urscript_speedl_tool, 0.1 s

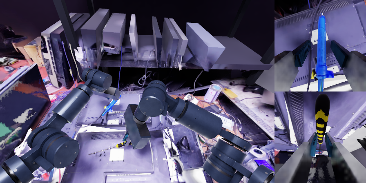R -59 563 273, -38 92 -12, 30 0 -95, 17. L -170 600 576, 13 90 41, 95 0 -31, 43. Base. Camera 719, -1 68 73, 100 1 0

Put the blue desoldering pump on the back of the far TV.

speedl(in_tool([0.000, 0.000, 0.000, 0.00, 0.00, 0.00]), a=5) # right
rq_move(234) # right
speedl(in_tool([0.025, -0.003, -0.052, 0.00, 0.00, 0.00]), a=5) # left
rq_move(136) # left
set_base([0.000, 0.000, 0.00])
